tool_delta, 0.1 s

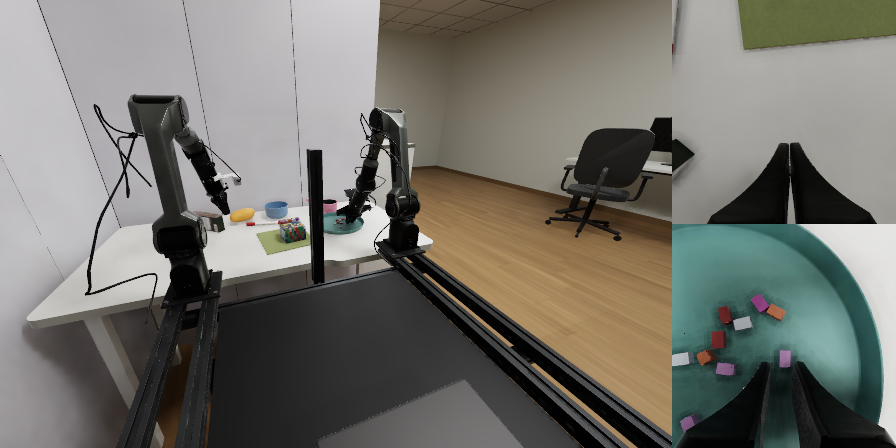R 62 426 1042, -23 86 45, 90 1 44, 15. L -392 308 841, 24 97 9, 42 -2 -91, 0. Camera 442, 0 39 92, 100 0 0

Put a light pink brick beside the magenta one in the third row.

R503501497498525500499 L500500500500500500500
